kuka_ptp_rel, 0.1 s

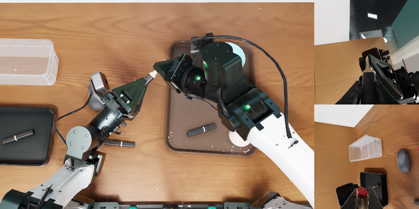R joints 35 80 69 -17 -19 69, 331 37 310, 51 74 -44, -8 -47 -88, 9. L joints -19 74 14 79 27 -98, 297 76 294, 66 -69 30, -24 19 95, 14. Camera 26 42 908, 34 0 -94, 0 -100 0

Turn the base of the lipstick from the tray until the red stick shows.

R: GRIP(1.2)
L: PTP_REL {A1 -0.20, A2 -0.05, A3 -0.05, A4 -0.14, A5 -0.34, A6 10.60}
L: GRIP(0.0)
